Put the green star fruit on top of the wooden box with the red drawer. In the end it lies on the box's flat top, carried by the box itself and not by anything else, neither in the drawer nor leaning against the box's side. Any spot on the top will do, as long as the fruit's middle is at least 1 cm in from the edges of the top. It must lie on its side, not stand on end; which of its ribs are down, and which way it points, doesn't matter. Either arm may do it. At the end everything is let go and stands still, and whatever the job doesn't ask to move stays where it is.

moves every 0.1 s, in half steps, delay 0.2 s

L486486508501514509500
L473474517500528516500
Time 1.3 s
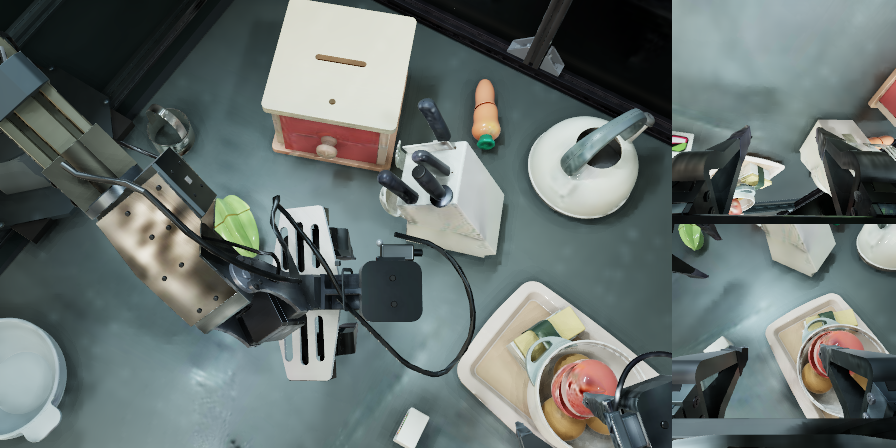C570 R552648259469571563406490467063 L509660290545587522496477597063

L465458523498534520500
L460452527497534518500
L454458528498534520500
L451466527496536521500
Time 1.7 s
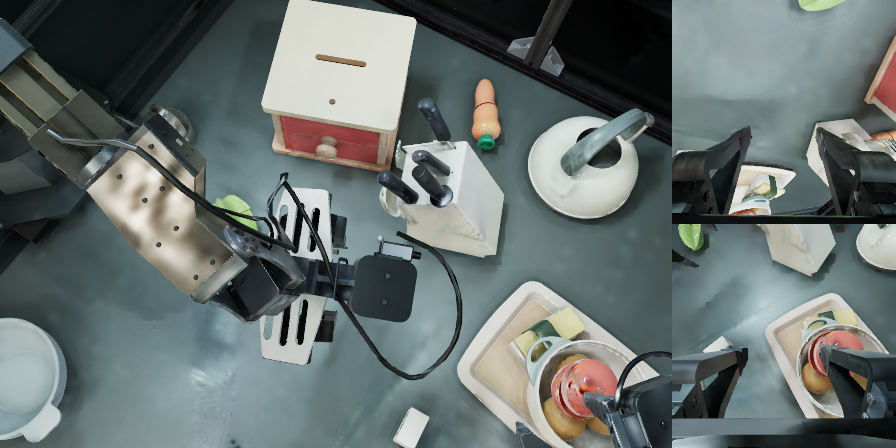C570 R553648259470571563406490467063 L505657293538591517516475595063

L449476528496536521500
L447484532496534521500
L446494530496534521500
L448502529497536523500
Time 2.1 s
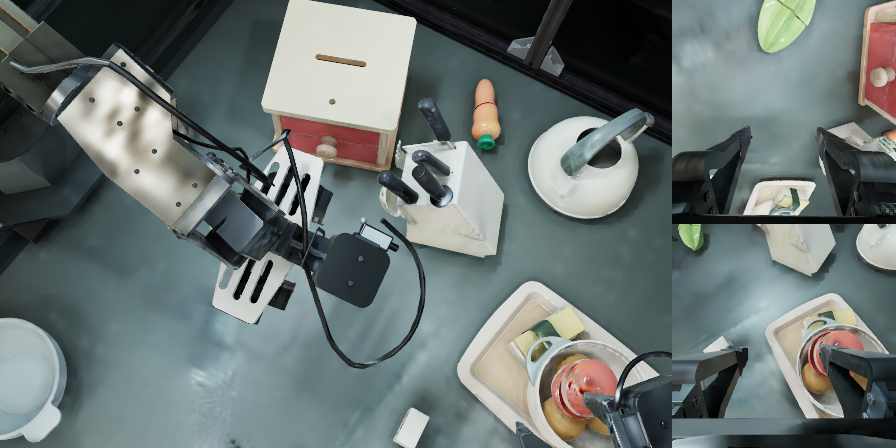C570 R553648259470571563406490467063 L496653299527596510542479588063

L448512529499536522500
L449516528499536522500
L468510517497522514500
L471512513496518512500
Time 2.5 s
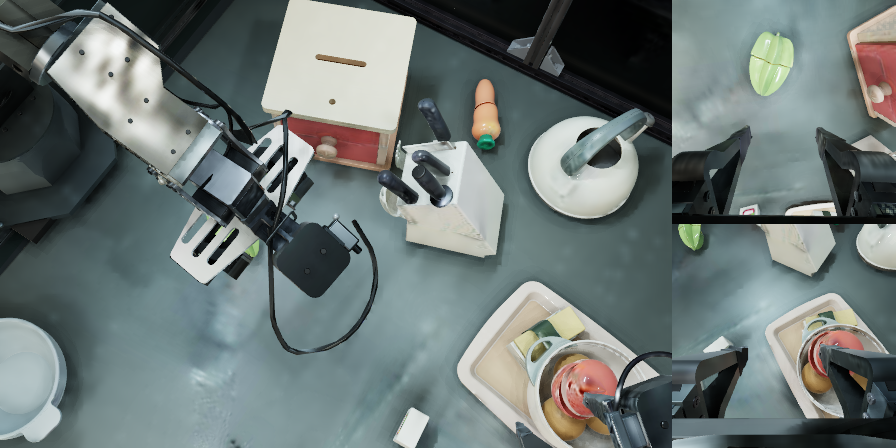C570 R553648259470571563406490467063 L488654305516599506563485577063

L472514515498520513500
L471514513498520513500
L481508507498512508500
L485508507499508505500
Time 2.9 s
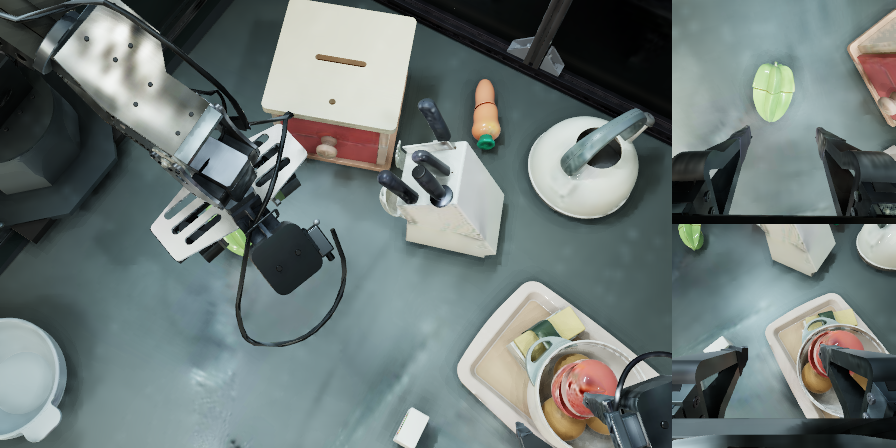C570 R553648259470571563406490467063 L482658309506600505577493564063

L485508507498506504500
L487508506498506504500
L486508504498506504500
L488506503
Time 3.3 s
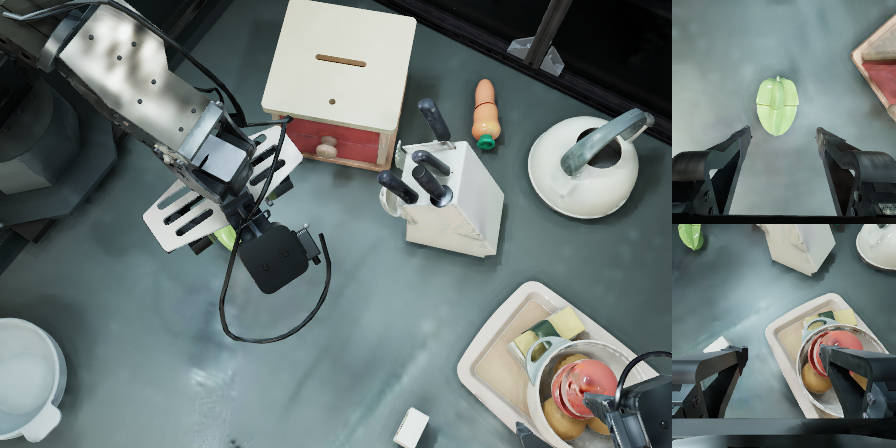C570 R553648259470571563406490467063 L479660311501600505581496559063

L489508504498504501500
L492504502498504501500
L496502500
L496498498
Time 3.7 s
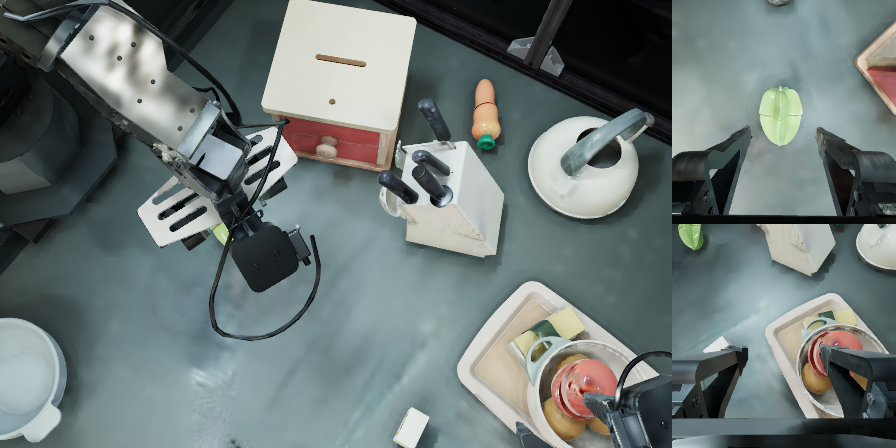C570 R553648259470571563406490467063 L477662312499600505583498556063

L496500498
L498498497
L498498497
L500498496
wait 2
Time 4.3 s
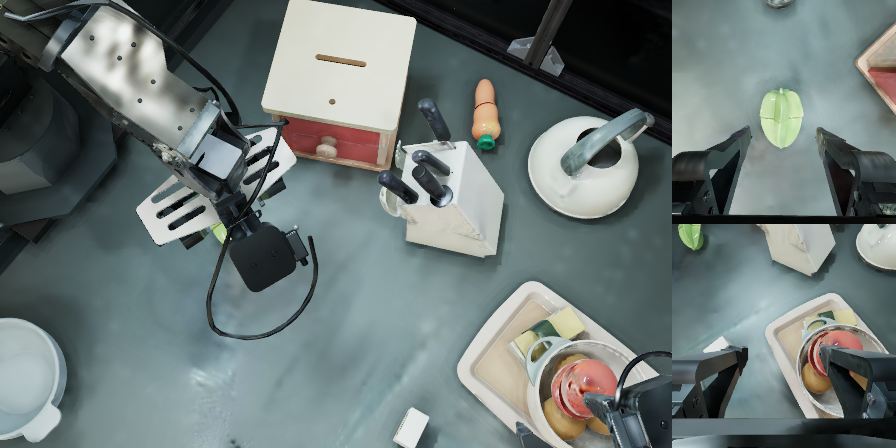C570 R553648259470571563406490467063 L476662312499600505583498555063

hold
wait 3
L498518504
L495532508
L496536509
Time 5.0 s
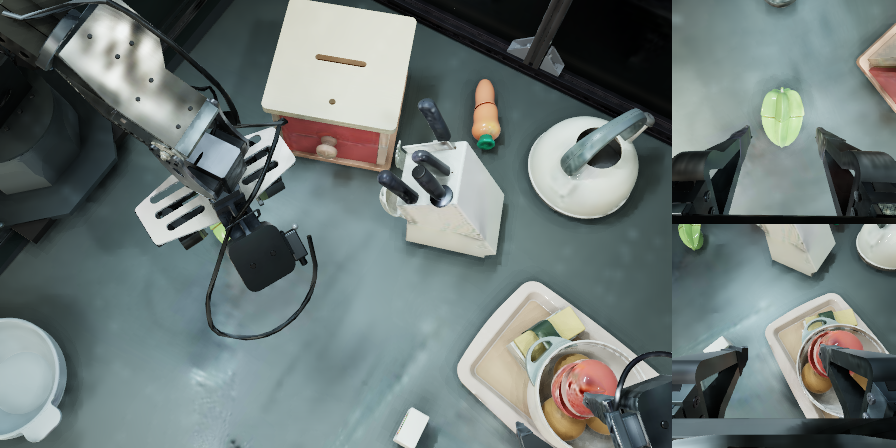C570 R553648259470571563406490467063 L476662312499600504583498555063

L496536509
L497534507
L497532507
L496528505
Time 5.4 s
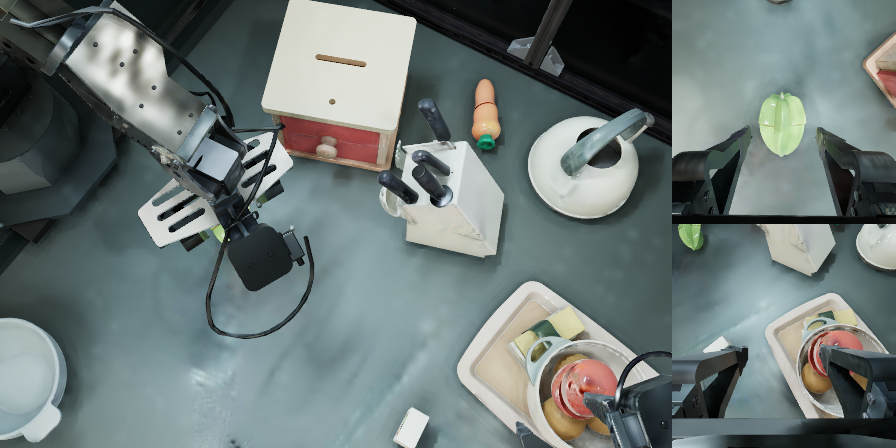C570 R553648259470571563406490467063 L476666313500600503583498555063

L497524507
L499524503
L502524503
L500524504
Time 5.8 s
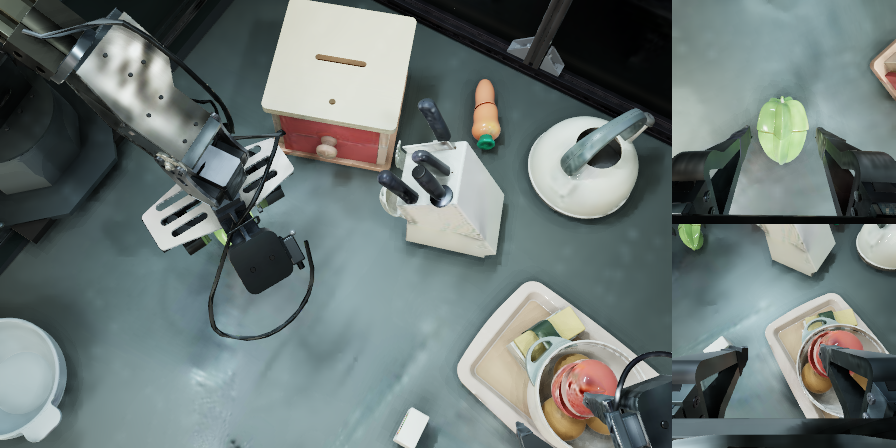C570 R553648259470571563406490467063 L476670313500600503583498555063

L500516504
L499512505
L498510504
L498508504
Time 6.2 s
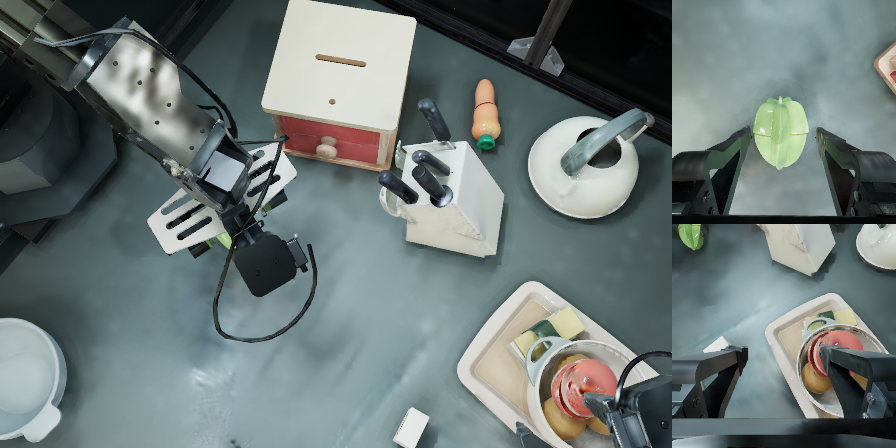C570 R553648259470571563406490467063 L476672313500600503583498556063

L496508505
L498508504
L498506504
hold
hold
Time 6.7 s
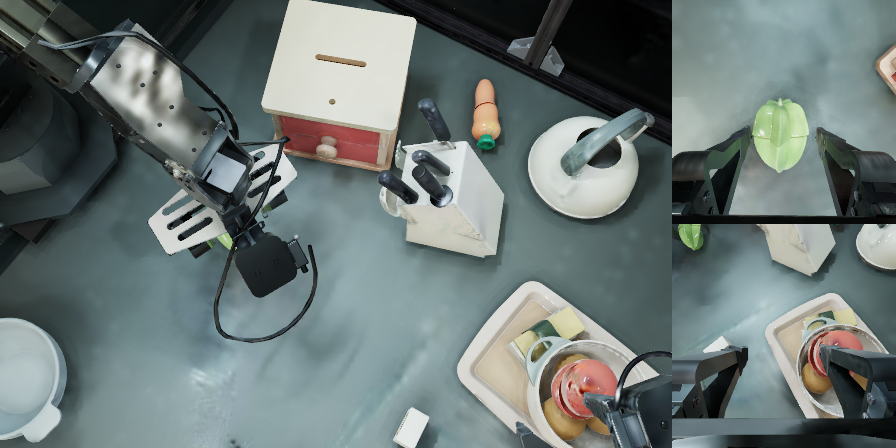C570 R553648259470571563406490467063 L476673313500600503583498555063

hold
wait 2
L499500498497500499460
L499500498497500499460
L500500500499500498460
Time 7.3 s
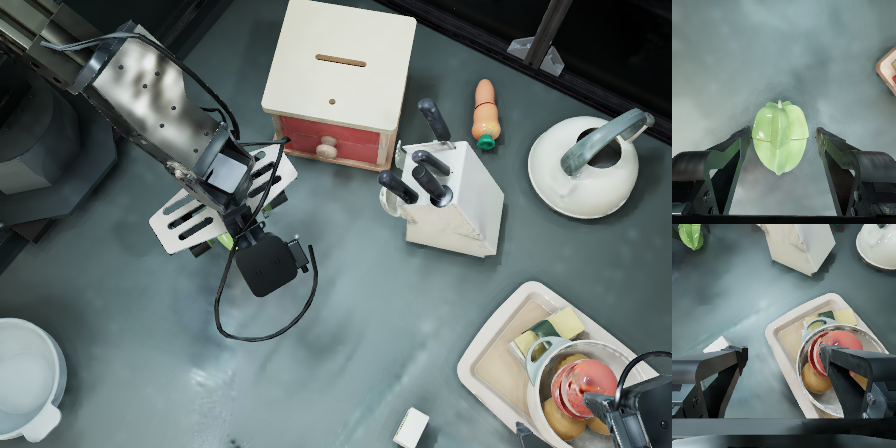C570 R553648259470571563406490467063 L476674313499600504583499555057

L502500499499500498460
L502498499499500498460
L502498499499500498460
L503474501
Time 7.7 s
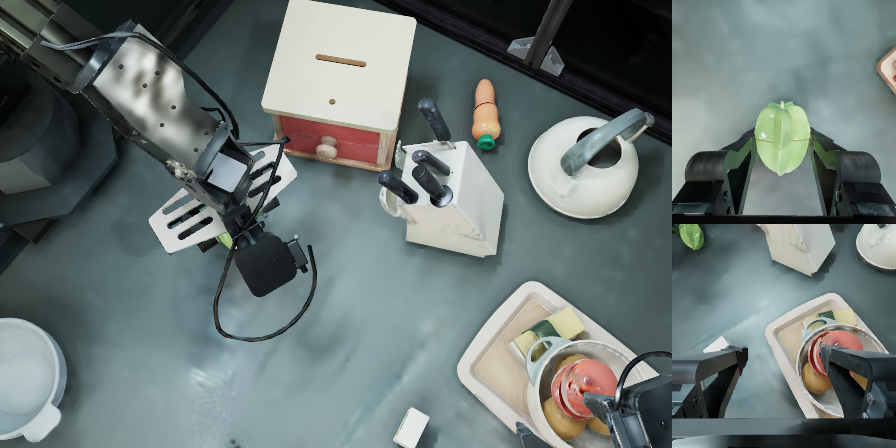C570 R553648259470571563406490467063 L476674313499600504583499555044

L505448501
L515414510
L530394515
L527420510
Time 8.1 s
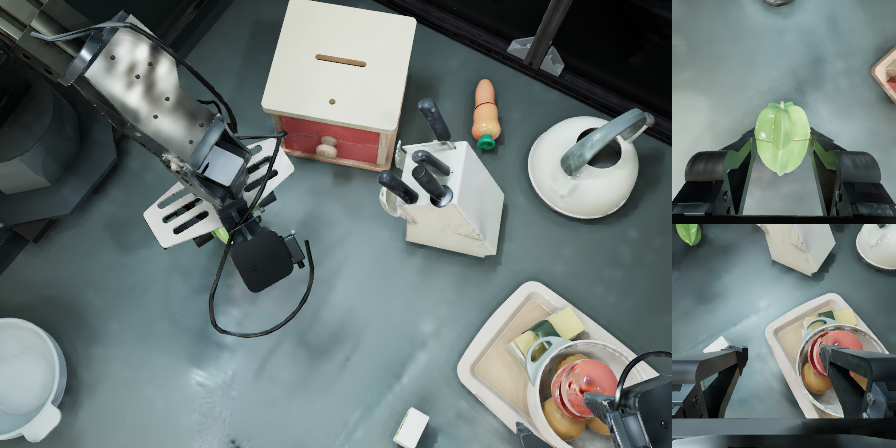C570 R553648259470571563406490467063 L475669314498600504584499555044

L517456501
L510480494
L511484491
L512486493
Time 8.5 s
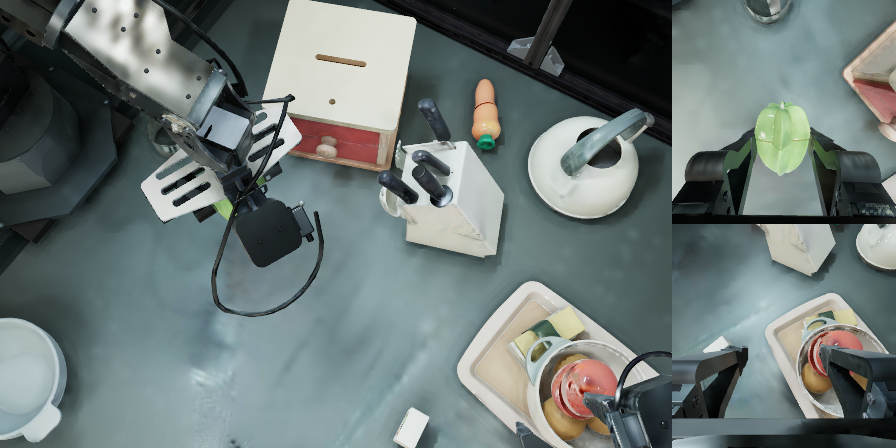C570 R553648259470571563406490467063 L477660317498600504583499555044

L510486494
L506490494
L504494495
L503496498
